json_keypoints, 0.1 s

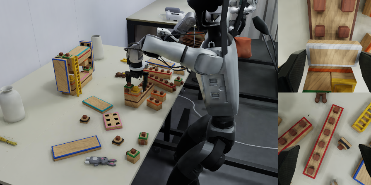R 288 -269 130, 58 24 -77, 38 -92 0, 74. L 302 18 64, 0 0 -100, -100 5 0, 63. Camera -87 1000 638, 31 -81 -49, -93 -36 0
{"right": {"points": [217.6, -298.5, 222.8, 269.8, -225.9, 130.0, 305.5, -312.9, 129.7]}, "left": {"points": [301.7, 18.1, 184.0, 260.7, 20.6, 63.9, 343.5, 16.1, 64.1]}}

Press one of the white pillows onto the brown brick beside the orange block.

{"right": {"points": [217.5, -298.7, 222.9, 269.5, -225.6, 130.1, 305.8, -313.4, 129.9]}, "left": {"points": [302.6, 24.7, 181.2, 282.3, 26.0, 61.1, 323.9, 23.8, 61.3]}}
